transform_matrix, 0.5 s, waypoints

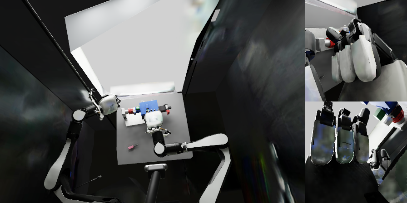R 439 30 164, 30 66 -69, -93 3 -37, 77, tips 44 120 73, 49 20 82, 23 78 2, 36 76 -13, 48 75 -28. L 536 259 250, 31 -2 -95, 27 -96 11, 18, tips 30 -97 64, 34 -56 69, 9 -85 -1, 27 -83 -16, 40 -82 -29. Camera 74 8 1189, 43 0 -90, -4 -100 -2
right matrix: 0.225 -0.927 0.300 0.439 -0.755 0.028 0.655 0.030 -0.616 -0.374 -0.693 0.164; gripper: 0.077; thumb: 0.044 0.120 0.073; index: 0.049 0.020 0.082; middle: 0.023 0.078 0.002; ring: 0.036 0.076 -0.013; little: 0.048 0.075 -0.028
left matrix: 0.909 0.272 0.315 0.536 0.292 -0.956 -0.017 0.259 0.296 0.107 -0.949 0.250; gripper: 0.018; thumb: 0.030 -0.097 0.064; index: 0.034 -0.056 0.069; middle: 0.009 -0.085 -0.001; ring: 0.027 -0.083 -0.016; little: 0.040 -0.082 -0.029

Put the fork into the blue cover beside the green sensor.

right matrix: 0.225 -0.927 0.299 0.439 -0.755 0.028 0.655 0.030 -0.616 -0.374 -0.694 0.164; gripper: 0.083
left matrix: 0.753 0.646 0.126 0.503 0.650 -0.698 -0.301 0.247 -0.106 0.308 -0.945 0.234; gripper: 0.016; thumb: 0.030 -0.098 0.064
